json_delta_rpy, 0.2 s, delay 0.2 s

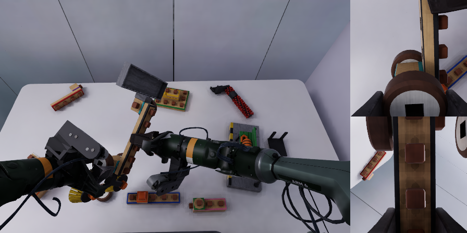R 255 49 222, 37 89 -28, -41 42 81, 31. L 193 134 224, 43 -44 -79, -62 -78 10, 51. Camera 2 -33 704, 55 -1 -83, -2 -100 0

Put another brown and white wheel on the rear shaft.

{"right": {"grip": 0.00}, "left": {"position": {"x": -0.1, "y": -0.5, "z": 0.0}, "grip": 0.10}}
